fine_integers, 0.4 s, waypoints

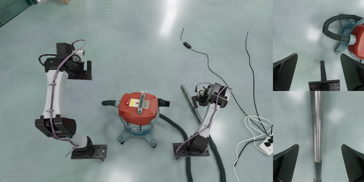R 395 -539 110, 23 7 -97, 23 -97 -1, 86. L 349 316 618, 55 -7 -83, -10 -99 2, 87. Camera -155 14 1260, 53 0 -85, -2 -100 -1
39532,-53915,11035,-30599,-3511,-3751,8577,34890,31586,61816,29571,-1382,9023,8700

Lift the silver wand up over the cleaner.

38987,-54662,11118,-31042,-3969,-3001,8671,34789,31581,61769,29588,-1380,8956,8700
